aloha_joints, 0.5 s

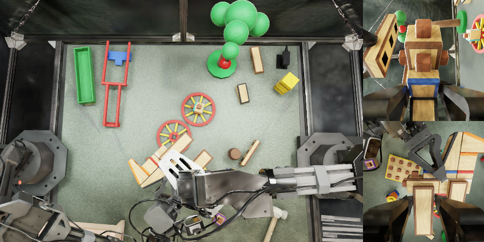R joints 5 15 -19 -3 90 -39, -25 -17 243, 2 9 -100, 69 72 8, 31. L joints -32 37 3 80 104 -35, -20 30 187, 97 -24 0, 2 8 -100, 31. Camera 14 -3 861, 15 1 -99, 1 -100 0
[-0.552, 0.646, 0.053, 1.400, 1.822, -0.605, 0.53, 0.084, 0.264, -0.339, -0.055, 1.571, -0.686, 0.53]

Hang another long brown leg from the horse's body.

[-0.552, 0.646, 0.053, 1.400, 1.822, -0.605, 0.00, 0.080, 0.283, -0.338, -0.054, 1.577, -0.673, 0.00]
